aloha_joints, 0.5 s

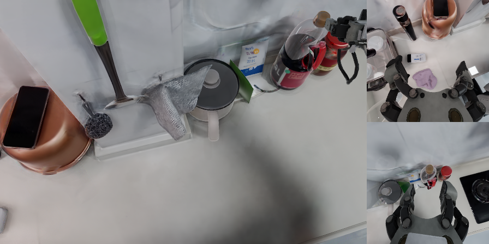R joints -31 -25 63 -98 -32 31 68, 568 -470 367, 78 -21 -59, -26 -97 1, 65. L joints 101 -53 -144 -121 12 -31 -81, 355 446 303, 74 -30 -60, -38 -93 -1, 121. Camera 234 -10 866, 38 -11 -92, -28 -96 0
[1.766, -0.921, -2.513, -2.105, 0.206, -0.545, -1.410, 1.00, -0.544, -0.431, 1.103, -1.709, -0.567, 0.544, 1.184, 0.54]

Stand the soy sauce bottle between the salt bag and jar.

done
